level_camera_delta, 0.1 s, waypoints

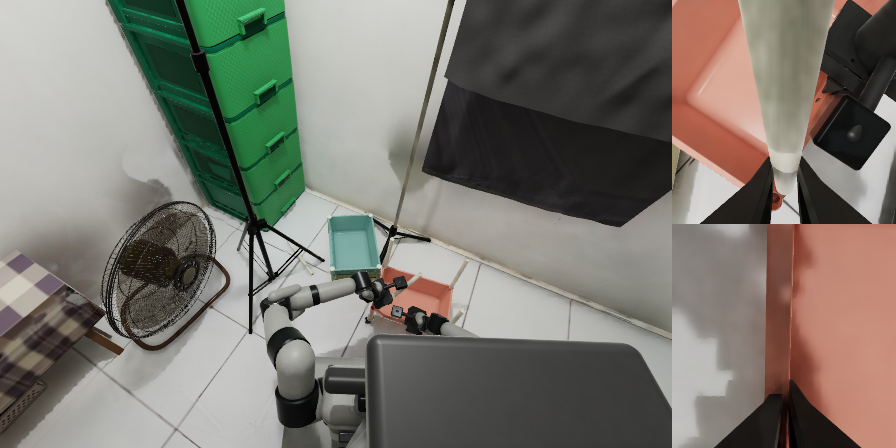R 297 1247 459, -25 94 24, 33 -15 93, 3. L 204 1105 501, 49 86 11, 22 0 -97, 15. Camera 1346, 0 78 62, 100 0 0

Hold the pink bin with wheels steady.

R499501498500501502497 L496507498499500500485
